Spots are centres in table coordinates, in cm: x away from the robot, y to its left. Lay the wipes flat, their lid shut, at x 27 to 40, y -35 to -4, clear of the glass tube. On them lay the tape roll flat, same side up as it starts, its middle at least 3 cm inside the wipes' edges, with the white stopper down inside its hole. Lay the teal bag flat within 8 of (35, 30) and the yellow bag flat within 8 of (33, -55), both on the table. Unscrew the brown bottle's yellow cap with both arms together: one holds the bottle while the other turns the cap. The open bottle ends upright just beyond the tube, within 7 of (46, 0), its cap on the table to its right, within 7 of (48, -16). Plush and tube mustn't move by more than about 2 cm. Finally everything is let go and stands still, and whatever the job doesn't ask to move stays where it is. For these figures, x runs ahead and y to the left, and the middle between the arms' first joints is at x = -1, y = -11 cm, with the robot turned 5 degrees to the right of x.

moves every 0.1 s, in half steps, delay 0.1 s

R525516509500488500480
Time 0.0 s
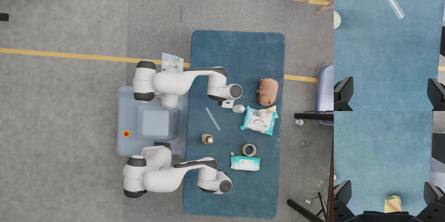C588 R589933154499600500401499512085e473847167 L601931279500600501400500509085e483848291

R550530515500474500480
R557536519500470500483
R572546523499464502473
R583552524499460502479
R579548521499462502483
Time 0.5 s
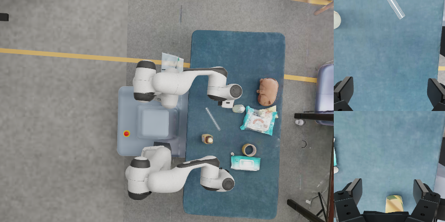C588 R595937156500600500400500499056e479844166 L601931279500600501400500509085e483848291

R583552522499460502472
R588554521499458502479
R580548519499462502483
R584550520499460502472
R588552519499458502479
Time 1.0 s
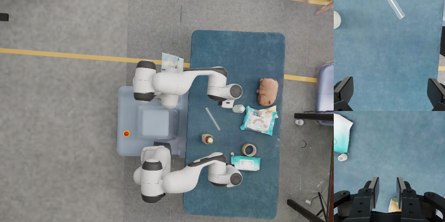C588 R608945161500600500403500476021e495840164 L601931279500600501400500509085e483848291

R580548517499462502482
R584552518499460502490
R588556519499458502500
R582550518500460500500
R586554521500460500500
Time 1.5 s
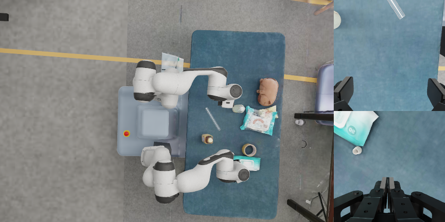C588 R620952165500600500411500454002e512840163 L601931279500600501400500509085e483848291

R589556522500458500499
R582550520500462500499
R586554521500460500499
R589556524500458500499
R581552522500462500499
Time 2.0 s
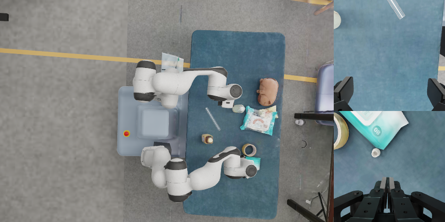C588 R634961169500600500426500433002e529843164 L601931279500600501400500509085e483848291

R585556524500460500499
R590558526500458500499
R582552526500462500499
R586556527500460500499
R590558528501458498499
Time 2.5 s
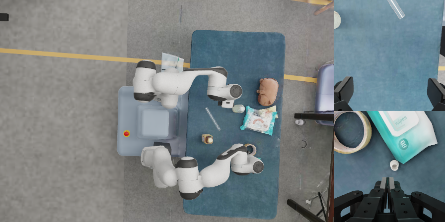C588 R646968172499600500441500419002e542848165 L601931279500600501400500509085e483848291

R583554524501462498499
R583554522499462498499
R580552519498464499499
R576546518498466499499
R566542516498470499499
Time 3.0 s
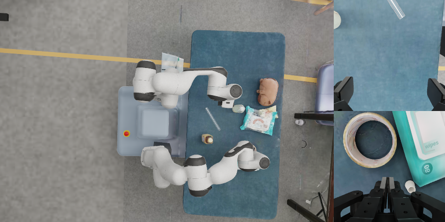C588 R659976177500600500462500408002e555855167 L601931279500600501400500509085e483848291

R555536510500474500499
R544530507500478500499
R536526503500482500499
R531522502498484501499
R528520503498486501499
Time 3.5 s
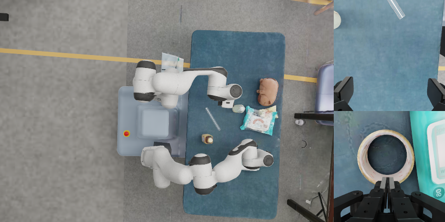C588 R666980179501600501473501404002e562861167 L601931279500600501400500509085e483848291

R526520503499486502499
R524520504499486502499
R520518501499488502499
R515516500499490504499
R509512498499492504499
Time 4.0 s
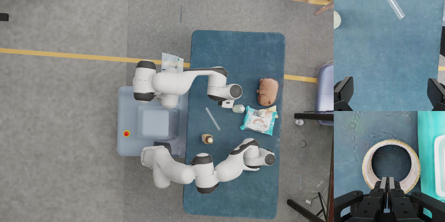C588 R669982180501600500478501403002e564863167 L601931279500600501400500509085e483848291

R505510497499494504499
R503508497
R503508497
R501508496
R501508498
R501508498
R501508498
R501508496
R501508496
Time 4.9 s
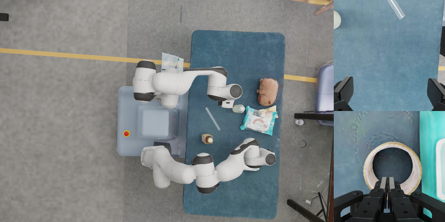C588 R670982180501600500479501402002e565864167 L601931279500600501400500509085e483848291

R501508496
R502506499
R502504501
hold
hold
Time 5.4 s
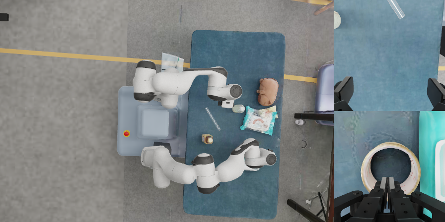C588 R670983180500600500480500402002e566865167 L601931279500600501400500509085e483848291

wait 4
R504522501
R508544502
R508564502
R510578501
R516570519
R521556537500502494499
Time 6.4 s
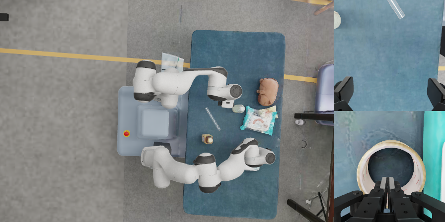C588 R669993180497600500481499402002e569869167 L601931279500600501400500509085e483848291

R526532557500502494499
R528514565500502494499
R526502559500504494499
R522500551500504494499
R516502541499506496499
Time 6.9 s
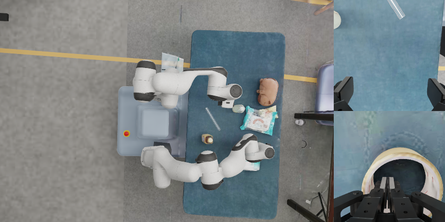C588 R672996189498600501483500401002e573873169 L601931279500600501400500509085e483848291

R514502535497506497499
R511504530497506497499
R508504523497506497499
R507504520499506498499
R505502520
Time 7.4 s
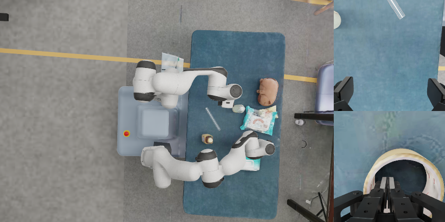C588 R674996194499600501483501402002e573875172 L601931279500600501400500509085e483848291

R506502522
R506502524
R506502524
R504504518
R503504513
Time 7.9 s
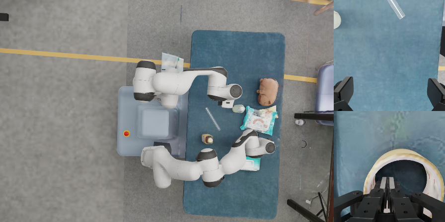C588 R675996197500600501483501402002e574875172 L601931279500600501400500509085e483848291

R502502509
R500502506
R500502506
R500502506
R500502506
R500502506
R500502506
R501500504
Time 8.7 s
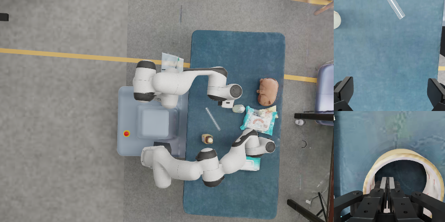C588 R675997198500600501481501402002e574876173 L601931279500600501400500509085e483848291

hold
hold
R502500494
R502500492
R502500494
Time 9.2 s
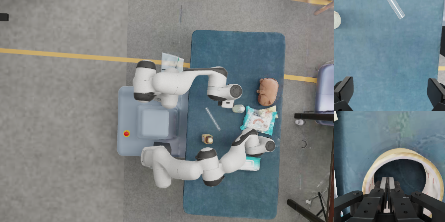C588 R675997198500600501480501402002e574876174 L601931279500600501400500509085e483848291

hold
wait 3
R499468496
R498436493
R495426465493496502530
R490422437487494503530
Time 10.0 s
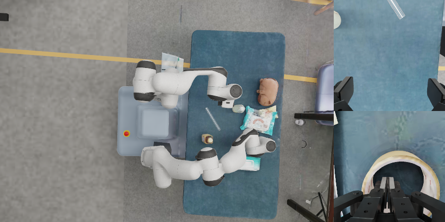C588 R676994198500600500480500402003e573875174 L601931279500600501400500509085e483848291

R485432424485492502526
R482458410485490502540
R478480405484488504540
R473496400484488504538
R472502424490490506529
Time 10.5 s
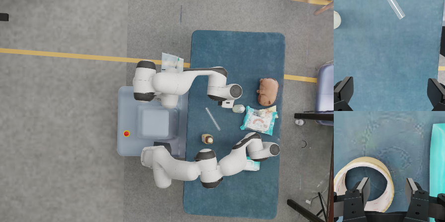C588 R677986184500599489483489402048e571871172 L601931279500600501400500509085e483848291

R472502426490490506533
R473498431493488504523
R473498431491488504513
R473498437493490504500
R474496456497492503500
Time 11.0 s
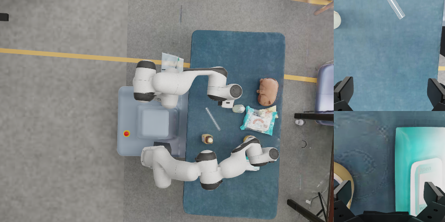C588 R676987170499598480486480403085e571871170 L601931279500600501400500509085e483848291

R476494465499492504500
R477494469499492502500
R479494472499492502500
R478494473499492502500
R478494475499492502500
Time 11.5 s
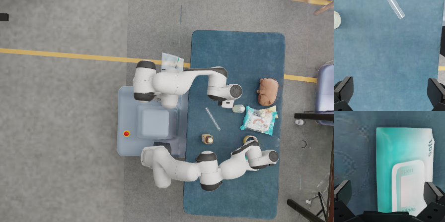C588 R675988163498597477488477403085e571871169 L601931279500600501400500509085e483848291

R479494476499492502500
R479496478501494502500
R478496480501494502500
R479496484502494501500
R480494489504494501500
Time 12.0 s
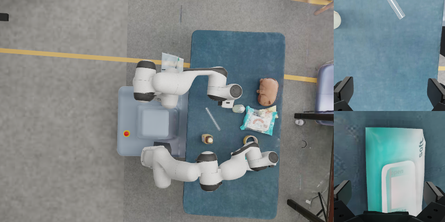C588 R675988160498597475489474404085e571871168 L601931279500600501400500509085e483848291

R481494495504494501500
R482494497504494501500
R482494497504494501500
R482494497504494501500
R482494497504494501500
R482494497504494501500
R482494497504494501500
R484494500
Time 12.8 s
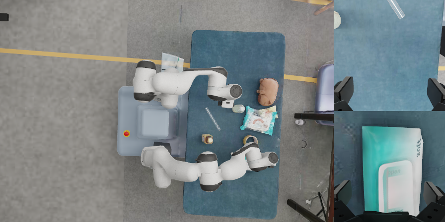C588 R674988158497597474491474404085e571871168 L601931279500600501400500509085e483848291

R487494501
R493494504
R498498506
R500500506
R502502507
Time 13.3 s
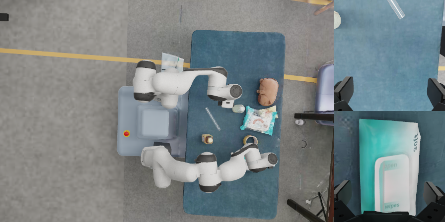C588 R672987158496597474492474404085e570870167 L601931279500600501400500509085e483848291

R502502507
R502502507
R502502507
R503500505
R501500504
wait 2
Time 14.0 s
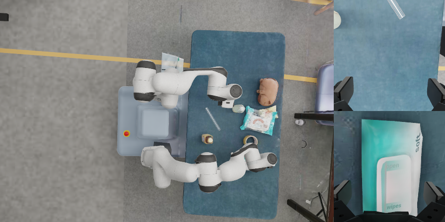C588 R673987158497597475492475403085e570869167 L601931279500600501400500509085e483848291

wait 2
R503524497
R502542492501498498500
R503554488
R506560487
R507558487
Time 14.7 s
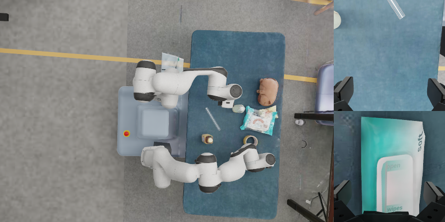C588 R672991158498597476492476403085e570870167 L601931279500600501400500509085e483848291

R511552489
R513544491
R514532493
R514530493
R515528491
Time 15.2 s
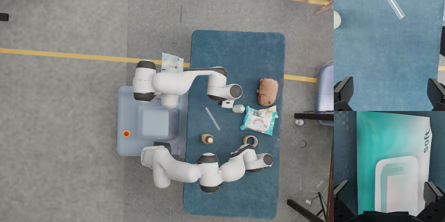C588 R671997156498597477493477403085e572872166 L601931279500600501400500509085e483848291

R515530491
R515534490
R515532491
R515528491
R516522494
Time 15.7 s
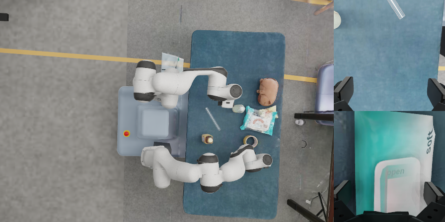C588 R671999156498597477493477403085e573873166 L601931279500600501400500509085e483848291

R516516494
R516514494
R516514494
R516514494
R516514494
R516514494
R516510496
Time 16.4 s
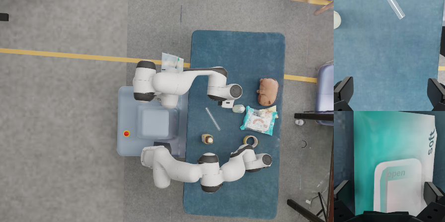C588 R671999156498597477493477403085e574874166 L601931279500600501400500509085e483848291

R511508497
R507502498
hold
R502496501
hold
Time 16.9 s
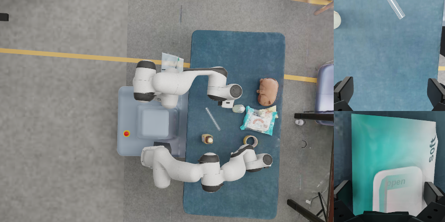C588 R673999155499597476493476403085e575876166 L601931279500600501400500509085e483848291

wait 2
R499498502499500502493
R499496502499500502493
R498498501499500502490
R496500501499500502494
R494500500499500502487
R493500502499500502488
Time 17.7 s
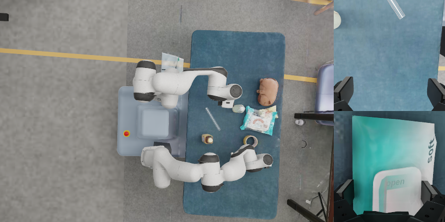C588 R674999155499597476493476403076e575876166 L601931279500600501400500509085e483848291

R493500502499500502471
R493500502499500502471
R493484502499500502462
R493468502499500502462
R493438502499500502460
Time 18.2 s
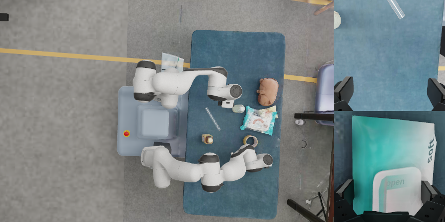C588 R674999155499597476493476403076e574876166 L601931279500600501400500509085e483848291

R493410502
R489414501
R485428502
R482452506
R478470506500498506490
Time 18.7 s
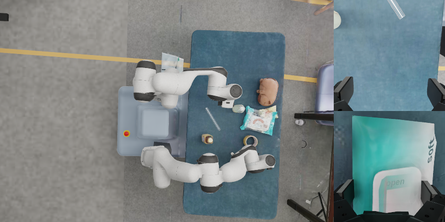C588 R676993154501597475492475403076e573873166 L601931279500600501400500509085e483848291

R478480506502498507490
R478480506502498507490
R478480506500498506490
R480480507500498506490
R480480507
R480480507
R480480505
R480480505
R480480505
R480480505
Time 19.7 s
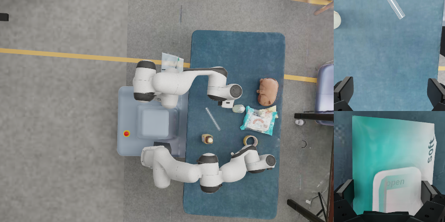C588 R675993154500597475493475403076e572872166 L601931279500600501400500509085e483848291

R484480506
R486480505
R489486503
R489492503
R491498502
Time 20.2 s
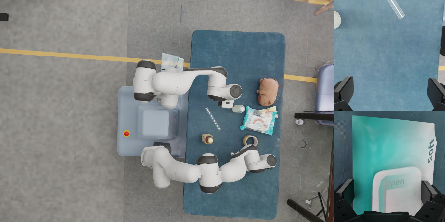C588 R674991155498597475494475403076e571871166 L601931279500600501400500509085e483848291

R491498502
R491498502
R493498502
R493498502
R493498502
R493498502
R493498502
R493498502
R495496503
R498498501
hold
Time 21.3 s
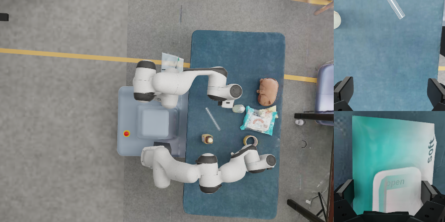C588 R673991155498597475494475403075e571871166 L601931279500600501400500509085e483848291

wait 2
R473486507
R446472515
R435466518
R422458523 L519508482500508500493
R415458525501500496490 L537516462500516500493
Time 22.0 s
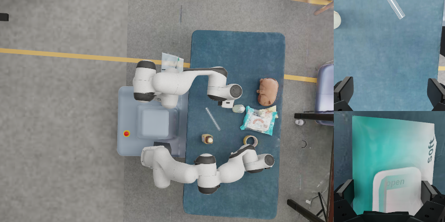C588 R666987157496597475495475403075e566865166 L601931279500600501400500509083e485847291

R408458525 L556524445500522500495
R406464525502500492490 L570530430499528502492
R406470525500500492490 L578534424499530504492
R407474523500502492490 L583536421499530504494
R431480517498502491490 L568530437497522503500
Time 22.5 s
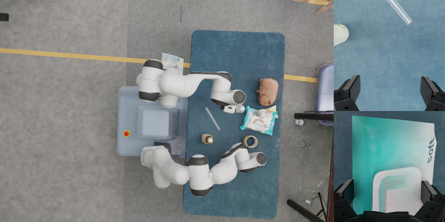C588 R651982161495597476497476403075e555856166 L609934271501600502402501522069e492844291

R433486517498502491490 L568530437497524503493
R433492517498502491490 L571528434497526503493
R424498521498502491490 L577530427498528501494
R443498518498502491490 L564524438498522501500
R442506518498500491490 L565528434497522503500
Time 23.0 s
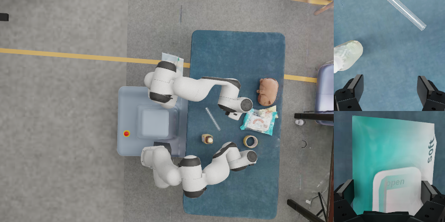C588 R634981165495597476498476403075e544849167 L620939260501600502407500537062e509840288

R441514520501500490490 L569530434497524503500
R435524520501500490490 L578532425498528501500
R452520518500502492490 L564528438498522501500
R454524517500502492490 L567530435498524501500
R458526518501502490490 L571532434498526501500
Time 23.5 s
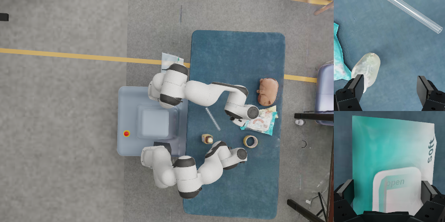C588 R622985167495597476499476403075e539846167 L629943251500600502413499549061e522840285

R456532519501502490490 L579532428498528501500
R469526517500502492490 L565528441498522501500
R473524518500502492490 L568532439499524502500
R481522518500502492490 L573534437500526500500
R481524518501502490490 L581536430500530500500
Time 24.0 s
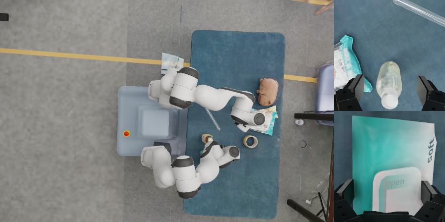C588 R612991169495597476499476403075e537845167 L639947240499600500421499561061e536842281

R490518514501502490490 L567530443501524498500
R494520513500502492490 L567542443501524498500
R501520511500502492490 L566552445501526498500
R505524512502502492490 L572560440501530498500
R511520511502502492490 L560550454500524500500
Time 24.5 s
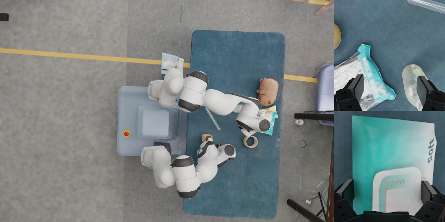C588 R607995170497597475500475403075e537845167 L648954230500600500431500573061e548845277

R516524510502502492490 L555564457500524500500
R521526508502504492490 L551574462501526498500
R521530508502504494490 L551586462501528498500
R521528506502504494490 L542570468501522498500
R523530506502504494490 L534574472501524498500
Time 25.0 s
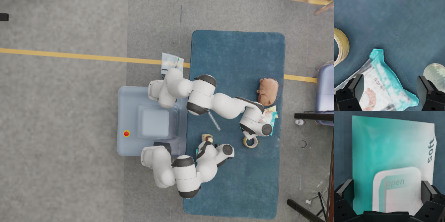C588 R606997171497597475500475403075e538846168 L655965224499600500442499581061e558851273

R526528505502504494490 L531572477501524498500
R526526505502502494490 L528570481501524496500
R528526505502502494490 L525566482501520498500
R528522505502502494490 L521548485499516498500
R530518506502504494490 L518540486499514498500
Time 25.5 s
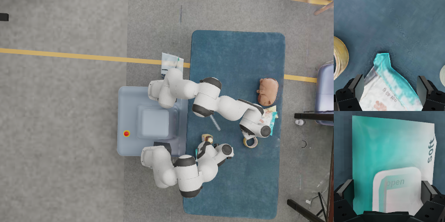C588 R605999171497597475500475403075e540847168 L657976223498600501451499587061e565856271

R530514506500504494490 L518534488499512496500
R531512506500504492490 L517532490499512496500
R531512506500504492490 L515530491499510496500
R531512506502502494490 L515530491499510498500
R530512506502502494490 L512530493501510498500
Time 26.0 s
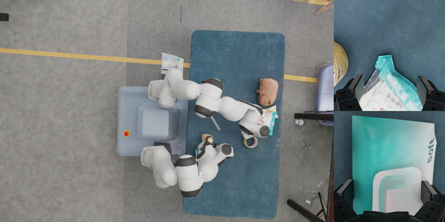C588 R605999171497597475500475403075e540847168 L658981222499600500456499590061e568858270

R530512506502502494490 L512530493501510498500
R530512506502502494490 L514526493499510498500
R530512506502502494490 L515520491499508498500
R530512506502502494490 L515514491499506498500
R530512506502502494490 L514510493
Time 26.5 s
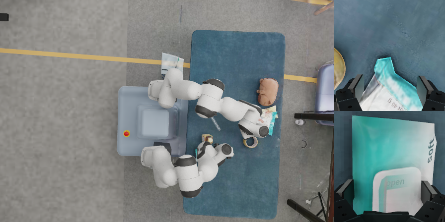C588 R606999171497597475500475403075e541847168 L657984222498600500459499591061e569859269

R526512505 L514508493
R520512503 L514508493
R512508503 L512508493
R506504502 L512510493
L512510495
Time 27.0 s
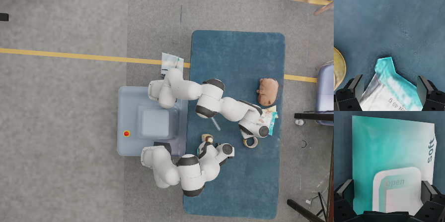C588 R609999172499597476498476403075e544848168 L658984222498600500459499591061e570860269

L512510495
L512510495
R498496499 L512510495
R498496499 L512508495
R498496499 L512508495
R498496499 L509506496
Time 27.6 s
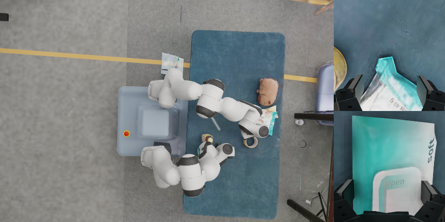C588 R609999172499597476498476403075e544849168 L658985221499600500460499592061e570860269

R498496499 L507504498
R498496499 L507502498
R498496499 L506502500
R498496499 L504502499
R498496499 L504502499
R498496499 L504502499
R498496499 L504502499
R498496499 L504502499
R498496499 L504502499
R498498499 L504502499
hold
